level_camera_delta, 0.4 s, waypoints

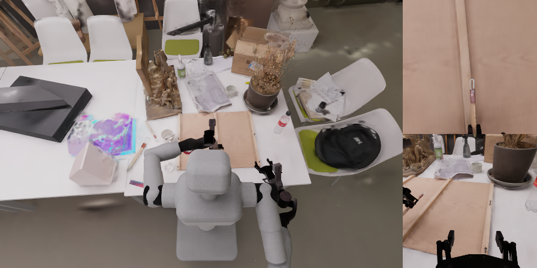R 353 1195 435, -24 29 92, 97 3 24, 71. L 89 1277 558, 24 96 17, 97 -24 -2, 6. Camera 1357, -1 88 47, 100 1 0

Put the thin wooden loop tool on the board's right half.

L583529535495499497497
